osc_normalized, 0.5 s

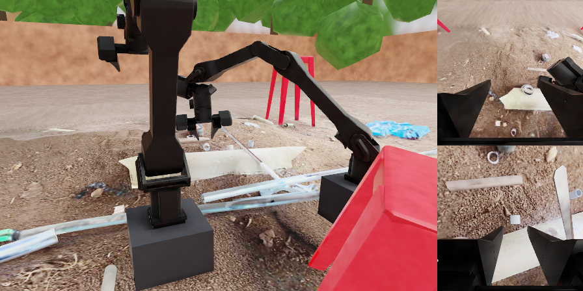R 436 23 143, 40 -19 -90, -27 -96 8, 43. L 355 250 378, 76 0 -64, 0 -100 -1, 86. Camera -484 335 372, 90 -36 -26, -37 -93 0

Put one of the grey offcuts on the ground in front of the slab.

[0.082, -0.046, -0.163, 0.028, -0.006, -0.062, 0.17, 0.000, 0.000, 0.000, 0.000, 0.000, 0.000, -1.00]
